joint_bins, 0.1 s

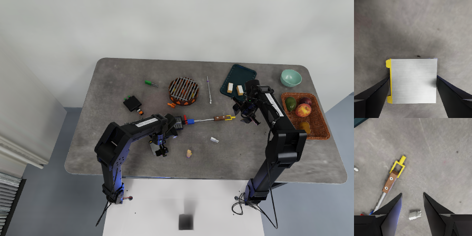R joints 1 102 87 -64 -8 55, 367 -276 121, 13 8 -99, -77 -62 -15, 33. L joints -37 106 66 -54 -3 29, 243 133 17, -4 10 -99, -92 -38 0, 69. Camera -126 47 979, 49 -1 -87, 1 -100 2

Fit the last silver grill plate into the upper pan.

128 128 128 128 126 129 94 128 128 128 128 128 128 83
